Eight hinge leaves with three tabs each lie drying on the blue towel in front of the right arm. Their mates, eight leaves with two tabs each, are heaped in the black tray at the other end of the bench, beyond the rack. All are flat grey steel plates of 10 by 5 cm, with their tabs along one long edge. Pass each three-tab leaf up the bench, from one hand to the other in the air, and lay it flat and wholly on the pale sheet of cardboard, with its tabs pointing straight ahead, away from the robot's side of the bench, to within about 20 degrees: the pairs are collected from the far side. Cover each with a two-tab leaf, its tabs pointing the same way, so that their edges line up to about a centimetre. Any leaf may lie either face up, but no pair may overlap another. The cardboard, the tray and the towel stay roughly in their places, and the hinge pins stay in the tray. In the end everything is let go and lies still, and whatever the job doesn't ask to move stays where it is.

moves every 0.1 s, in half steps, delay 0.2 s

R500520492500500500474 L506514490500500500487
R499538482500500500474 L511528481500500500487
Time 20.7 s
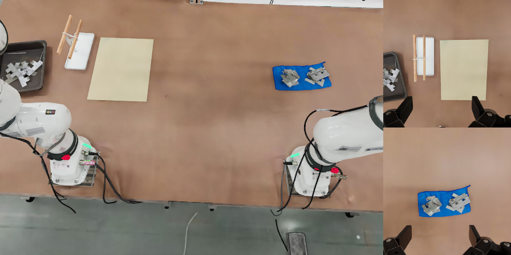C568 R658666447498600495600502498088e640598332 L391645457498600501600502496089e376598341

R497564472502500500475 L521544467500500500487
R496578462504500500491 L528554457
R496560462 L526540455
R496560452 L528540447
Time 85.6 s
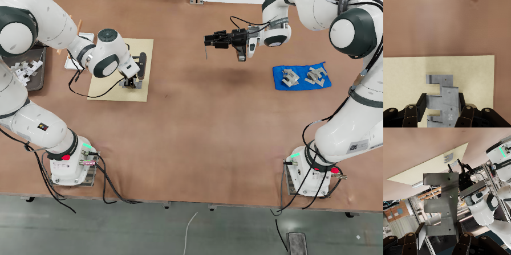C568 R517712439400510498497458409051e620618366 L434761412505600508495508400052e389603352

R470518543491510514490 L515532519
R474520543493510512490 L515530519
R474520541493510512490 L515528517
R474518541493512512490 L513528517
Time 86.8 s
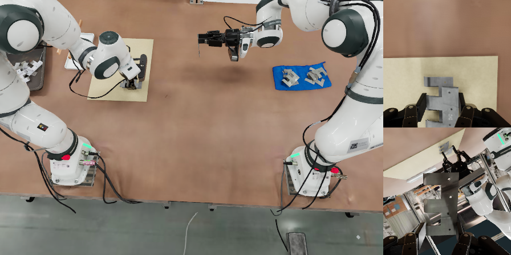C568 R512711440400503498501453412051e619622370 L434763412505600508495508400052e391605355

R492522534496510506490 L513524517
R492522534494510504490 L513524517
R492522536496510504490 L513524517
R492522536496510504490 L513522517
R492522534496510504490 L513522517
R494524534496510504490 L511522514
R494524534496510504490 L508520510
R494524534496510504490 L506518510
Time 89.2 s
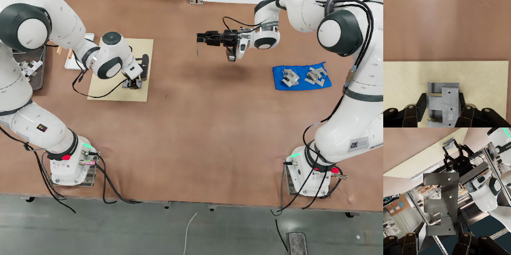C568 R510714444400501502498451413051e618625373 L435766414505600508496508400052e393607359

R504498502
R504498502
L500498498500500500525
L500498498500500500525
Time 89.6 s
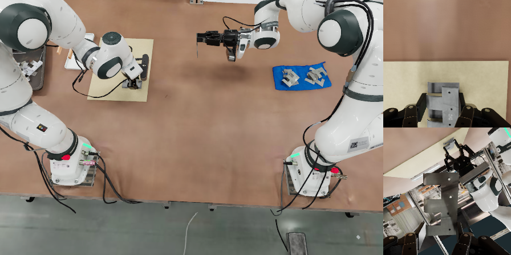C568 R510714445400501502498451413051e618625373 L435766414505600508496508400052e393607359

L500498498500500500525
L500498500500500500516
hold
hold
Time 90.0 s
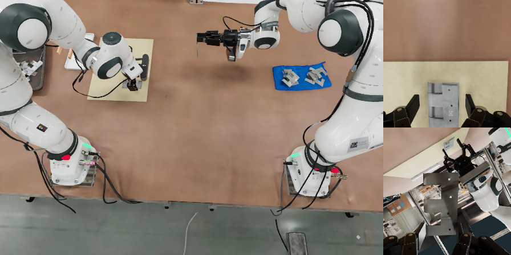C568 R510714445400501503497451413051e618625373 L436766414506600508496508400077e393607359

hold
hold
hold
hold
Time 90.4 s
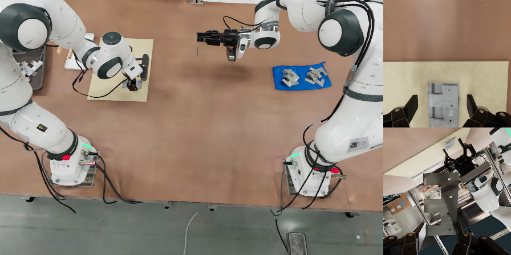C568 R510714445400501503497452412051e618625373 L436766414506600508496508400076e393606358

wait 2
R486500497 L498478498
R470500497 L498458498
R450500498 L500442498499496486500
R434502499 L500430496497492472500
R416502504 L492426494496490460500
R404506508 L478430495496490456500
R394510513 L474432497496488452500
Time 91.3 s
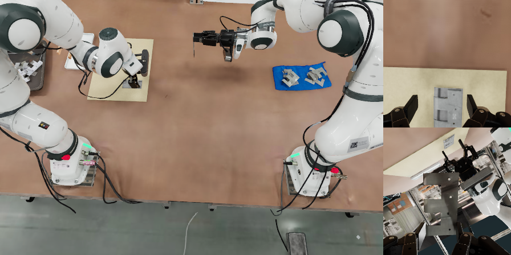C568 R504712444400501504496452412051e616625372 L440759416516598507501507400076e390605356

R391514515 L480432501494488448500e467472435
R393516517 L490430508493488442500e469476441
R395516519 L505426522493488438500
R403514520 L512426538495488438500
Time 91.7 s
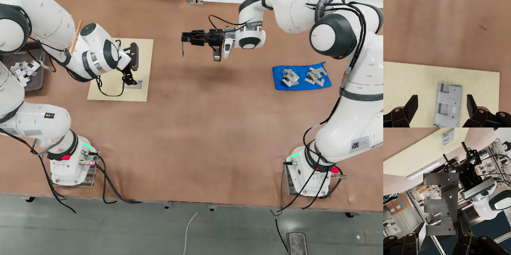C568 R488712443400502503496453412051e610629373 L436753416539592504510500401076e384602351

R407512520 L512432546495488442500
R415512520 L510444546494488446500
R419512520 L510452546494488448500
R427512517494498502490 L512458546492488448500
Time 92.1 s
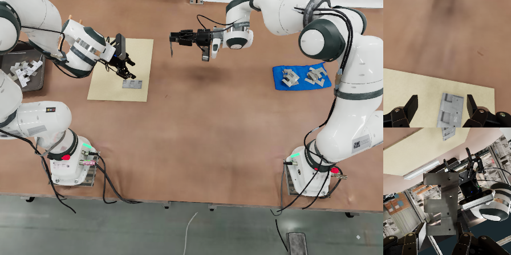C568 R477712444400501503497454411051e605634374 L437745421561579503515492401076e380601350

R431512517494498502490 L514464549490490446500
R439512515 L520472551490490446500
R443512515 L522478555488490445500
R457512514 L530480553488490445500
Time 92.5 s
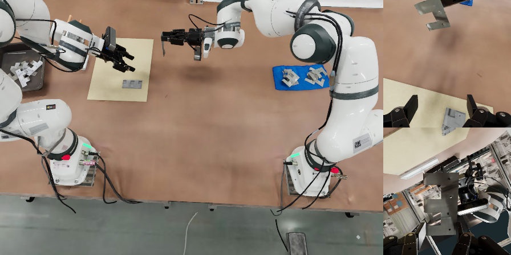C568 R469712444400501503497454411051e601638375 L438738426578563502517482403076e375602354

R468512511 L536482552487490443500
R478512511 L542482548487492443500
R484512509 L544482546488492445500
R486510509 L548484542488492445500
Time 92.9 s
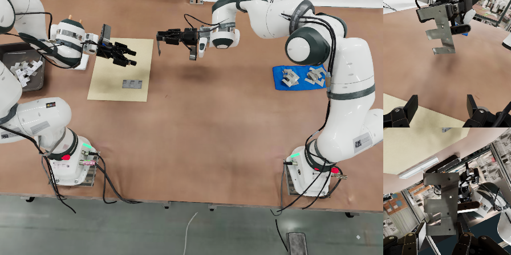C568 R465713445400500503497454411051e599641375 L443735431591541500514469406076e368608365

R486510507 L550484540488492445500
R486510507 L550484534485494443500
R486510507 L549484532485494443500
R486512507 L555486530490492450500
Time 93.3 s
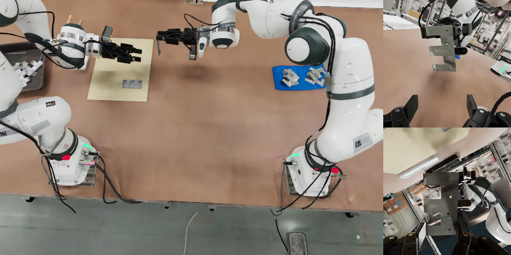C568 R465712445400500503497454411051e599641376 L450733433598517498506458410076e362618377

R488512505 L557488527492492462500
R490510502 L547486524497492474500
R492508500 L543482520501494482500
R494506500 L539478518503494488500
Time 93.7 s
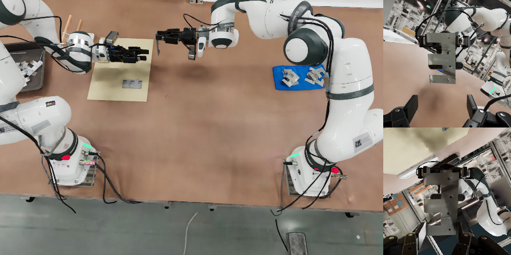C568 R464713446400500503497452412051e598642376 L457734435600499498498450413076e359628386

R496504498 L537478516506494492500e512504505
R496506498 L535482514506494494500e514502505
R496506498 L527486513506494494500
R498506498 L523488511504494496500
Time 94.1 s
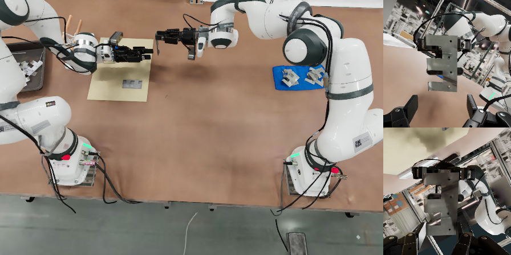C568 R464713446400500503497452412051e598643376 L462733436600496499497450413076e359630388

R498506498 L521490511504494496500
R498506498 L521490513504494496500
R498506498 L525490513504494496500
R498506498 L521490513504494496500
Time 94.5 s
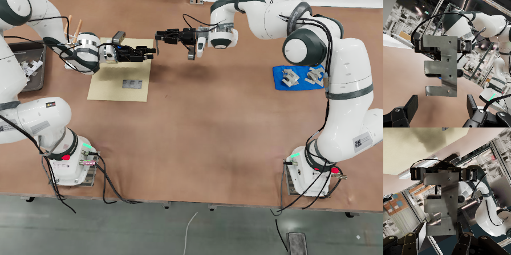C568 R464713446400500503497452413051e598643376 L464732435600495499496450413076e361630389

R498506498 L517492513504494496500
R498504498 L513494513504494498500
L509494514504494498500
L509494514504494498500
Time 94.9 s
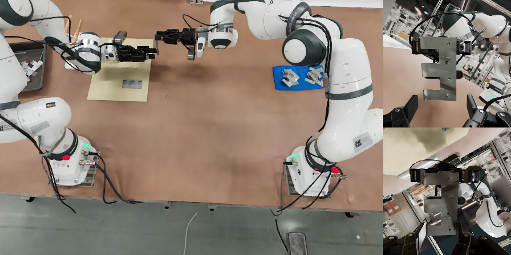C568 R463714446400500503497451413051e597643376 L465732435600495498496450413076e362630389

L509494512504494498500
L509494512504494498500
L509494512504494498500
L509494512504494498500
